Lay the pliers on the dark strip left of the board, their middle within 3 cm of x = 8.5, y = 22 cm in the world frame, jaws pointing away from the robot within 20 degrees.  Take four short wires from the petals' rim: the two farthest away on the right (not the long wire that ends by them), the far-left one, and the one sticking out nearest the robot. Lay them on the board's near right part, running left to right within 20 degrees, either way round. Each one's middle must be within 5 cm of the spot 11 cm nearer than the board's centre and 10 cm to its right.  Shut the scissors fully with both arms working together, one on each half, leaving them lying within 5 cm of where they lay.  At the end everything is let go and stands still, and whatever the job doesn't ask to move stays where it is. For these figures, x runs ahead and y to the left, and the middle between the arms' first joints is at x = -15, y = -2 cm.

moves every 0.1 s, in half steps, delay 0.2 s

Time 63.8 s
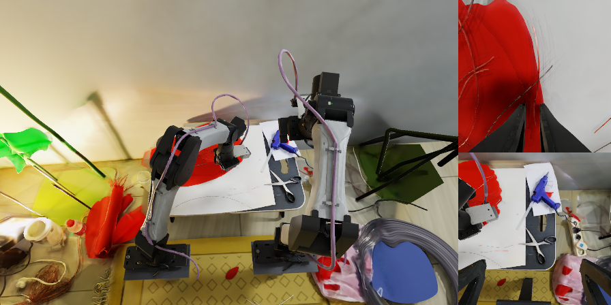C556 R546649370495588548600502507090 L491723382499600501548501412013

L495516489496506502500
L495518488496504502500
L495518488496504504500
L495518488496504504500
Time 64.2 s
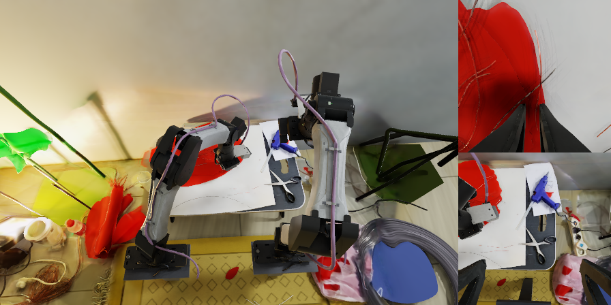C556 R546649370495588548600502507090 L491724382499600501548502412013

L500500500500500500500
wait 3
L500500500500500500487
L500500500500500500487
hold
hold
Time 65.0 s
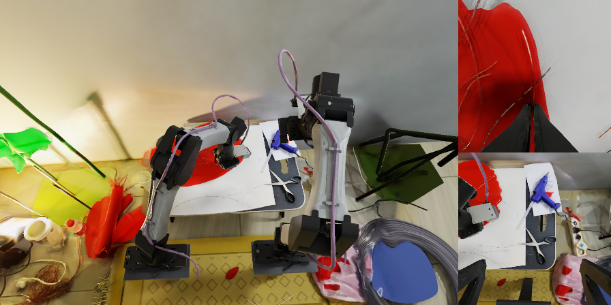C556 R546649370495588548600502507090 L491724383499600502548502412000

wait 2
L500488496
L500474496
L514454483
L527436472
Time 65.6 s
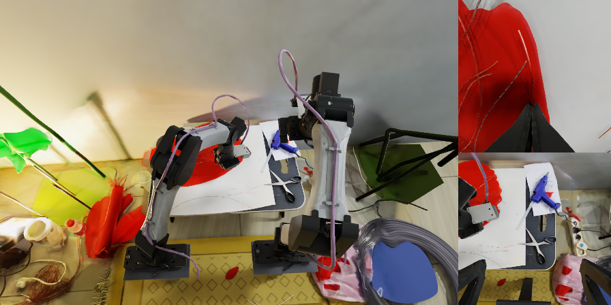C556 R546649370495588548600502507090 L491724383499600502548502412000

L524440476
L520448482
L511456491
L504464496
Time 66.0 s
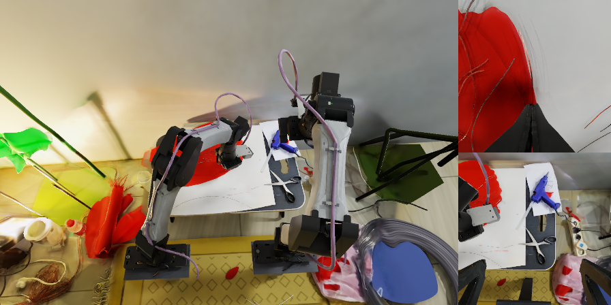C556 R546649370495588548600502507090 L494720380497600500547501412000

L506466499
L506466501504500496500
L506470503504500496500
L506478503
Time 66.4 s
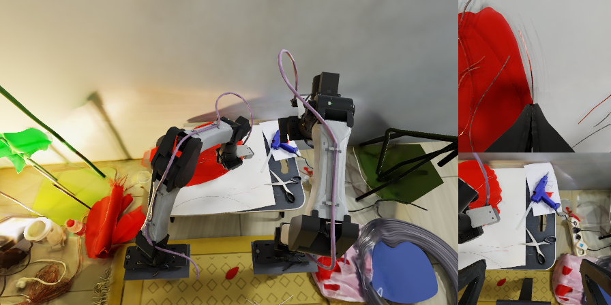C556 R546649370495588548600502507090 L494718379498600500548501412000

L504492500
hold
L500504496
L502504498
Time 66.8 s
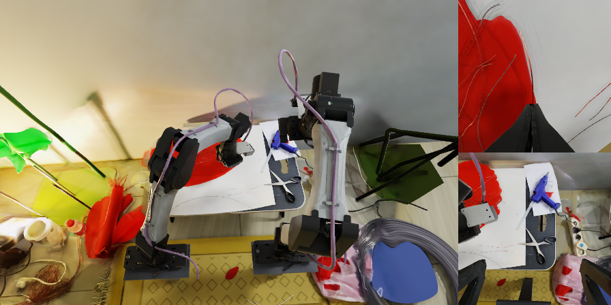C556 R546649370495588548600502507090 L494715380499600502548502412000

L502504498
L500504498
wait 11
L505490488500512500500
L512478479500522500500
L524474458500538500500
L533472441500548500500
L534490433498554502500
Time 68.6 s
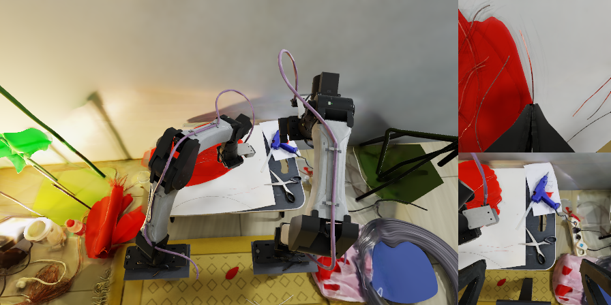C556 R546649370495588548600502507090 L497714376499600501539502408000

L530508438498554502500
L518514459498540502500
L510522479500534500500
L513520493502530496500
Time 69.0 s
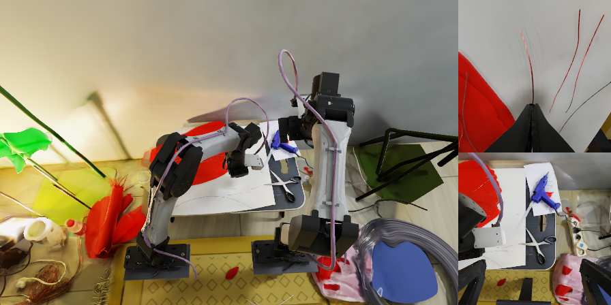C556 R546649370495588548600502507090 L501716366497600499516500401000

L511526495502530496500
L513526493502528498500
L512522495502524498500
L508520497500520498500
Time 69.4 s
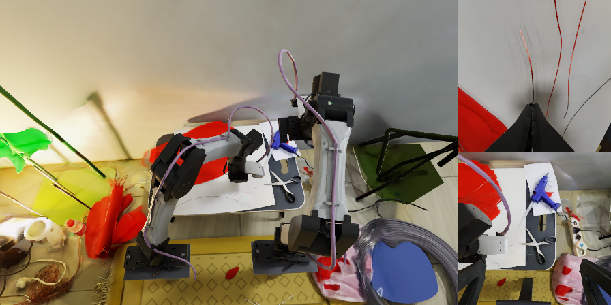C556 R546649370495588548600502507090 L501719365498600500505500400000

L504524498500520500500
L502526498498520502500
L502530498498520502500
L500532496498520504500
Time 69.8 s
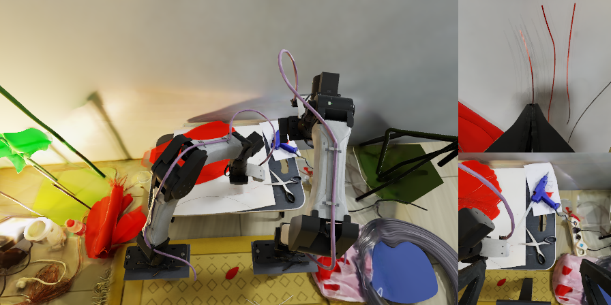C556 R546649370495588548600502507090 L502721365499600502497502400000

L499530494498516504500
L497526494496510504500
L498520496498508504500
L498518496496506504500
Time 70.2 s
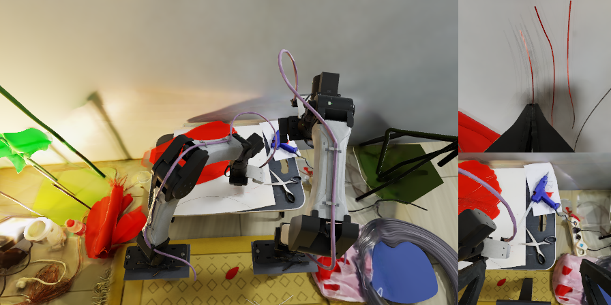C556 R546649370495588548600502507090 L503722365500600502491502400000

L496518496496504504500
L496520496496504504500
L498516496
L500508498
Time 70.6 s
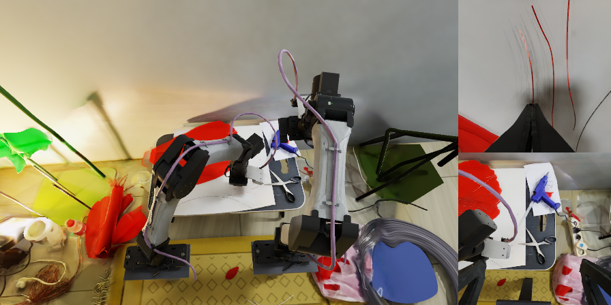C556 R546649370495588548600502507090 L502724365499600501489501401000

hold
hold
hold
L502498500500500500514
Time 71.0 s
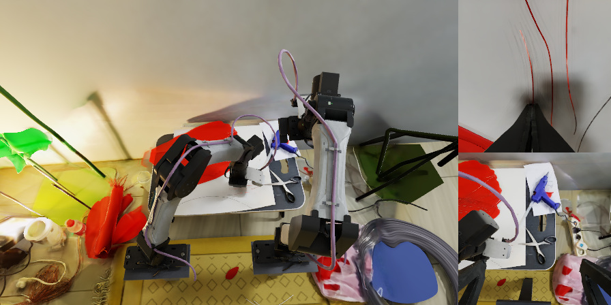C556 R546649370495588548600502507090 L502725364498600500488500401000

L502498500500500500513
L502498500500500500510
hold
hold
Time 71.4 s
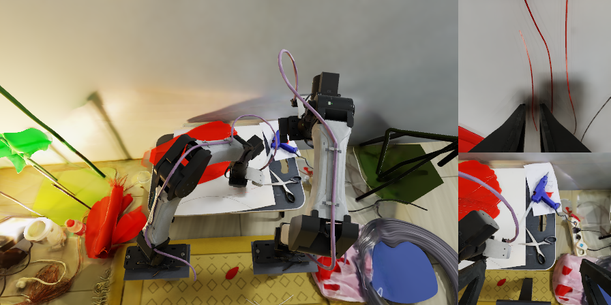C556 R546649370495588548600502507090 L502725364498600500488500401013

hold
L499478508
L499460516
L496450542500496500500
L489450559
L480458568498494502500
